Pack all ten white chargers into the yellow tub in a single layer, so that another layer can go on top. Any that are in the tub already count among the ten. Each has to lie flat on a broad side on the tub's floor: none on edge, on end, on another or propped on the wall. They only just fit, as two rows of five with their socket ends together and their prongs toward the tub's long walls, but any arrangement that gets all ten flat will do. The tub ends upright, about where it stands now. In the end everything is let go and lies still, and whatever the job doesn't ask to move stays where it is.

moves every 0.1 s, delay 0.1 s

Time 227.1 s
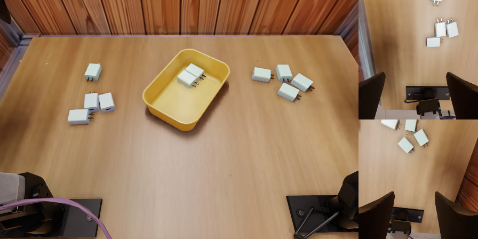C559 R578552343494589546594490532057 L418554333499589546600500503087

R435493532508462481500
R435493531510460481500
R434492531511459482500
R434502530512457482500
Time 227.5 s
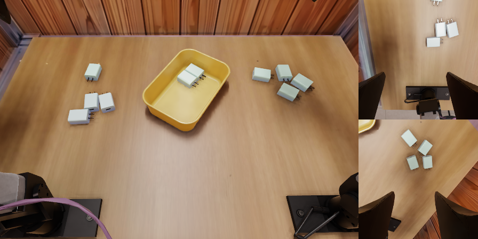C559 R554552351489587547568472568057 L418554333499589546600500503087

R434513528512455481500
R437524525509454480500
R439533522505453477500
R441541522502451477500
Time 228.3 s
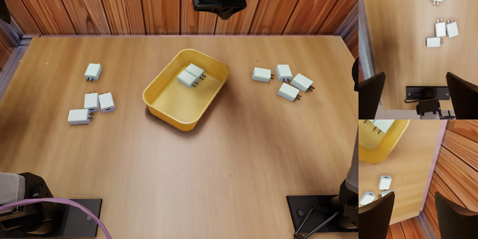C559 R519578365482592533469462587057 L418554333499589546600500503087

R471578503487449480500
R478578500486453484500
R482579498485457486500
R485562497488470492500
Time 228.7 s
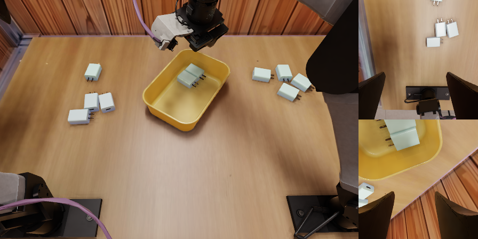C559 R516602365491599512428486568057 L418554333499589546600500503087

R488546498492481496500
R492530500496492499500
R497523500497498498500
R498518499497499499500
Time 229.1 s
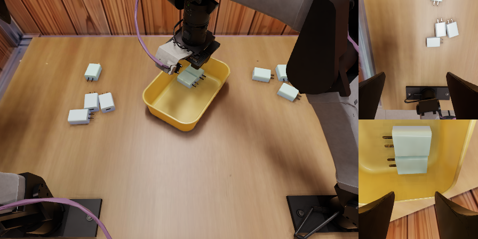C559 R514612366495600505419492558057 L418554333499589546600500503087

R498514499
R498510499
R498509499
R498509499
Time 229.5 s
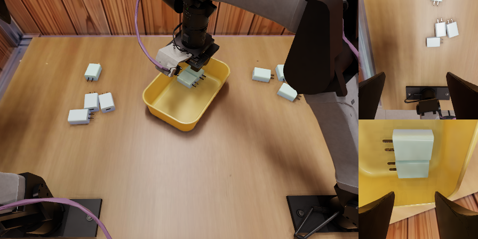C559 R514614366495600505419494558057 L418554333499589546600500503087

R498508499
R498508499
R498508499
R498508499
R498507499
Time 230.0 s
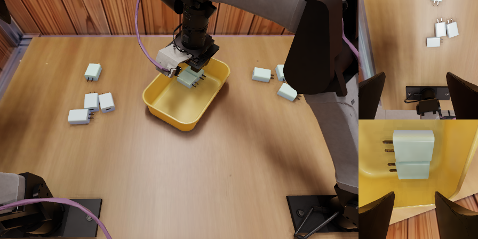C559 R515614365496600504419494558057 L418554333499589546600500503087

R497506499
R497507499
R498507499
R498507499
R498506499
R497506500
R497506500
R497506500
R497506500
R490507499499500502500
R483507498498500504500
R484513497497500503500
R485516496497500502500
R489515495497501501500
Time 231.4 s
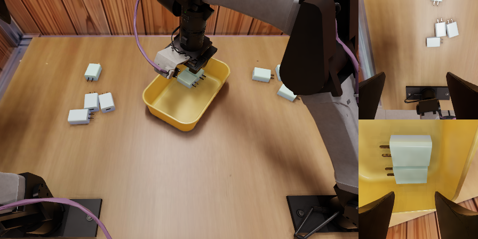C559 R513617365496600502419495558057 L418554333499589546600500503087

R490511497
R495512496498501500500
R500514494497500498500
R500514494497500498500
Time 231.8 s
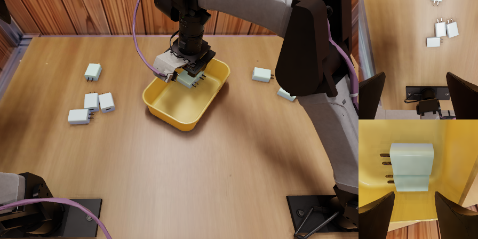C559 R513619365497600501419497559057 L418554333499589546600500503087

R499513494497500498500
R498511496
R498510496
R497509497
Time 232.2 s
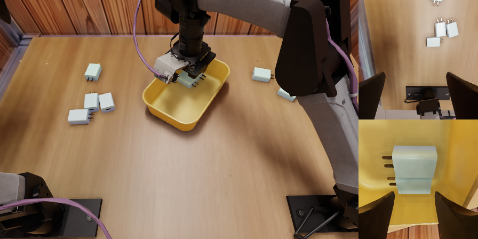C559 R514620364498600500419498559057 L418554333499589546600500503087

R497508497
R497508497
R497507497
R497507497
R497507497
R497507497
R497507497
R497507497
R497507497
R497507497
R497507497
R496507497
R496507497
R497507497
R497507497
R497507497
R497507497
R497507497
R497507497
R496507497
R497507497
R497507497
R497507497
R497507497
R496511496
R495514494498500499500
R495515493498500498500
R495514494
R495513495
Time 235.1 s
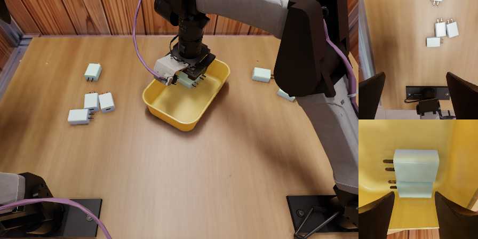C559 R513622363498600499419499558057 L418554333499589546600500503087

R497511496
R498510497
R498510497
R498510497
R498510497
R498510497
R498510497
R497510497
R497510497
R498510497
R497510497
R497509497
R498509497
R497509497
R497509497
R497509497
R497509497
R497509497
R497509497498501499476
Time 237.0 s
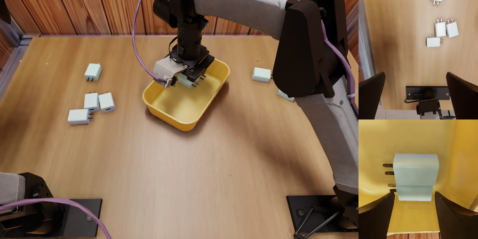C559 R513622363499600499419499558057 L418554333499589546600500503087

R497509497498501499476
R497507498499501499487
R497507499499500500487
R497507499499500500487
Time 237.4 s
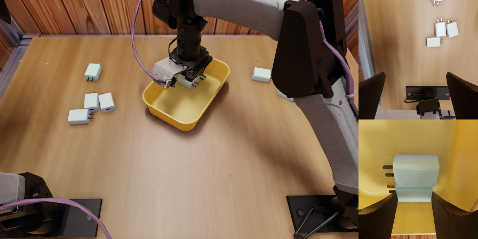C559 R513623363499600499419500559047 L418554333499589546600500503087

R496499500500500501490
R495490502
R501480503502501502490
R507472504504502504490
R515475497504501504490
R517474492504499504490
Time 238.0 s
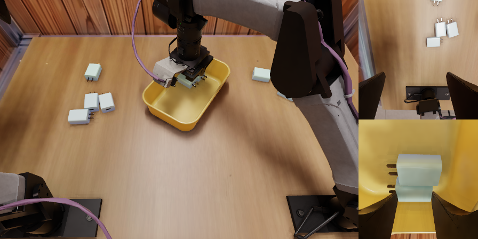C559 R515622361501600498419502559047 L418554333499589546600500503087

R520475490505496504490
R521480491505494504490
R518486493504492503490
R513488496503491503490
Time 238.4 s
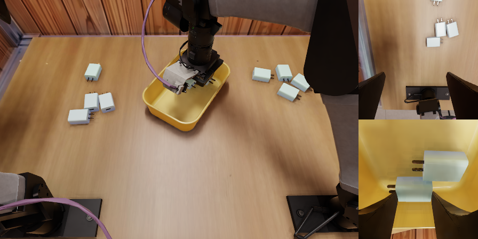C559 R521621356499600499417500555047 L418554333499589546600500503087

R507488501503493503490
R504487504503496503490
R499496501501498502490
R497505497499500500490
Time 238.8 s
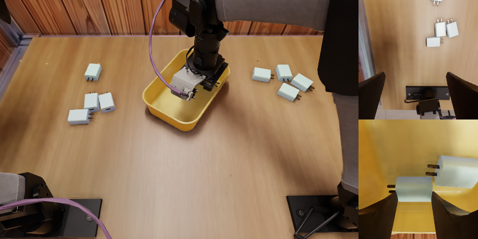C559 R522622355500600499414500551047 L418554333499589546600500503087

R498504497
R499503499
R500503499
R500503499
R500503499
R500503499
R500503499
R500503499
R500503499
R500503500
R499502500
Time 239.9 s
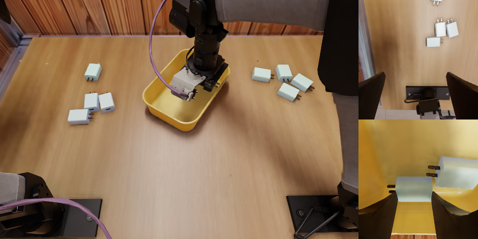C559 R523623355500600499414501551047 L418554333499589546600500503087

R499502500
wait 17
R502499503499500502490
R505499506498500503490
R503498504498499503490
R503498504499499502490
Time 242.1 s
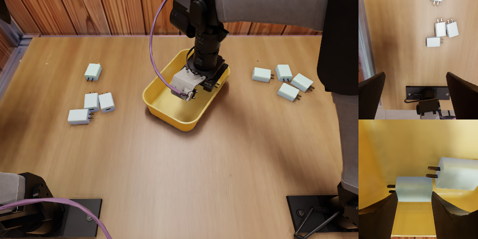C559 R523623355498600497415500552047 L418554333499589546600500503087

R501498502
R500498500502499499490
R500498500
R501498500
R502498501
R503498501
R503498501
R503498501
R503498501
R503498501
R503498501
R503498501
R503498500
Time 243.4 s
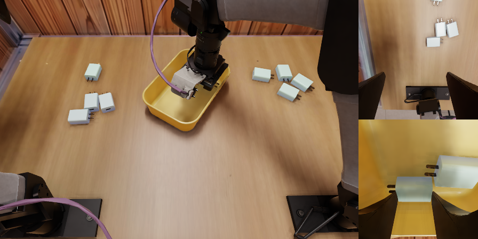C559 R522623355497600498415499552047 L418554333499589546600500503087

R503498499
R503498499
R504487499502498500490
R505475499503497501490
R505487499502498500490
R503498500501500499490
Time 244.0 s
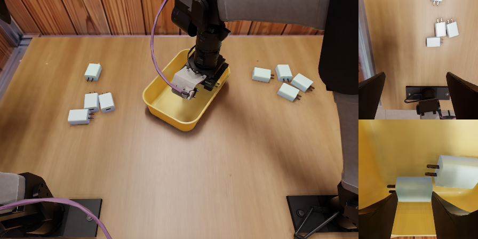C559 R523623355498600498414499551047 L418554333499589546600500503087

R503498500501501499514
R503497500
R503496500
R502495500501501499490
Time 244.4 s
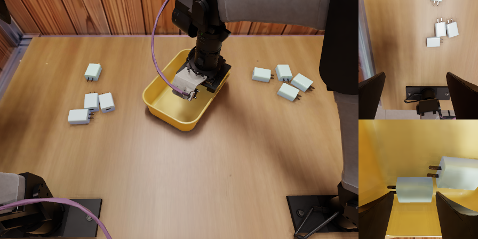C559 R523623355498600498414500551060 L418554333499589546600500503087

R502495501501501499490
R503495501501501499494
R503495501
R502495501
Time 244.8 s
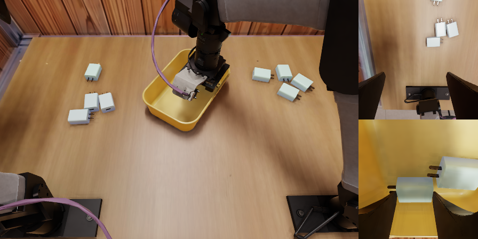C559 R523623355498600498414500551050 L418554333499589546600500503087

R502495501
R502495501
R502495501
R499475504504501502500 L520491505499507504466
R495456508507501505500 L541483509499514508466
R495453507505504504500 L559482518501523513481
R495454506503506503500 L562486521502527516500
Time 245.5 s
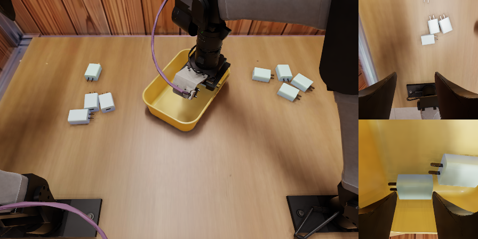C559 R523619355499600498414500552050 L432551335502590544599505484053

R512435507504521505500 L564492524505530516500
R528417508506535507500 L565494527508531516500
R550438507506547507500 L566494527510533515500
R568461506506554506500 L567493527511536514500
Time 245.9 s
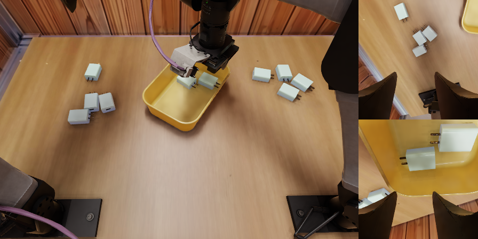C559 R529602356497600499430499572050 L457550342507589546584520449053

R580483500502558504500 L567498527511538514500
R580495497499559503500 L568503526511540515500
R578497496500560503500 L566520522507542516500
R577494496502560503500 L565535519504544517500
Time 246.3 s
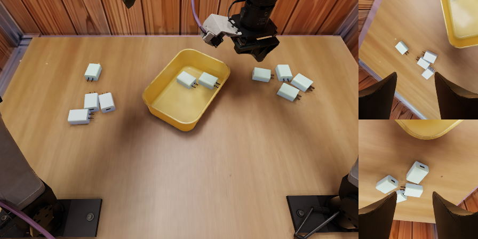C559 R555601356496600501484499599050 L482553350517586549552534422053

R576494496503559503500 L559542518501545519500
R574497496503557503500 L556547517499546520500
R569516495500553501500 L549557516495546521500
R563533494497548500500 L544561514493547519500
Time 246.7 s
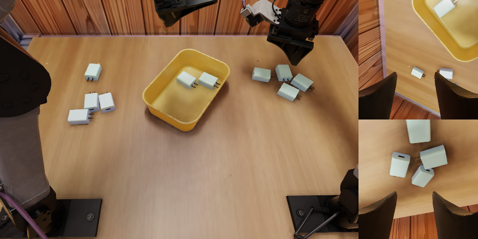C559 R579604357497600504544498590050 L499570355518591537506537407053

R544536494497535500500 L534565508488547519500
R528536496497524500500 L528568505485546518500
R509528495497512500500 L517573504483541516500
R497520495497505501500 L510578505483537512500
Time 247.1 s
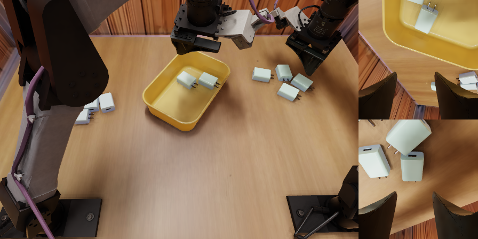C559 R590614357498600504569499573050 L506594357507599514460516410053

R496510496498503500500 L507563503488526507500
R497506498 L505551501493516502500
R499505498 L503534501496508500500
R499505498 L500522499497504500500
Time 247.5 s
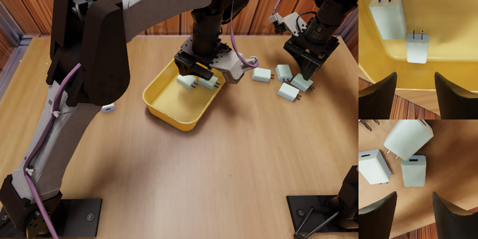C559 R590616356498600503571499571050 L508612357502600504441505420053

R499504498 L501511500498502498500
R499504498 L500508499498501499500
R499504498 L500504499
R499504499 L501502500
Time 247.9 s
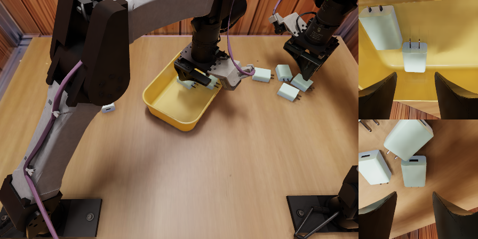C559 R590616356498600503571499570050 L508614357502600504440504420053

R499504499 L501503500
R499504499 L501502500
R499504499 L501502500
R499504499 L501502500
R499504499 L501502500
R499503498 L501503500
R499502499 L501502501
L500502501
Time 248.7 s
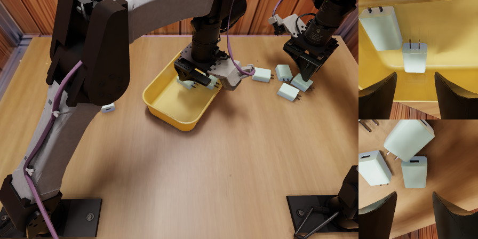C559 R590617356498600502571500570050 L508614357503600503440504420053

L500502501
L501502501
L501502500
L503503506500501498500
L506503511501501497500
R499501499 L506509511500501498500
R500503498499499500500 L506515510499501499500
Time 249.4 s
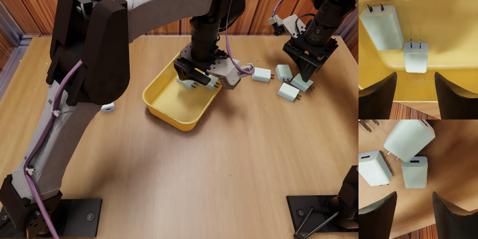C559 R590617356498600502571500570050 L508615358504600503439505421053

R500503498 L505515506
R500502498 L505512505
L501510501499500500500
L497513496497500502500
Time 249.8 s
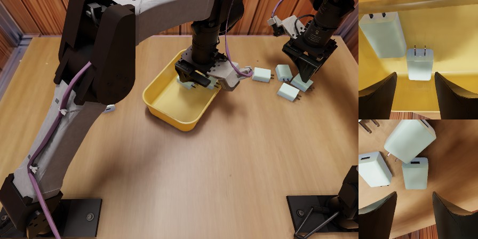C559 R590618355498600502571500570050 L509618359503600502439504421053

L496513496497500503500
L497512497497500502500
L498510498
L498510498
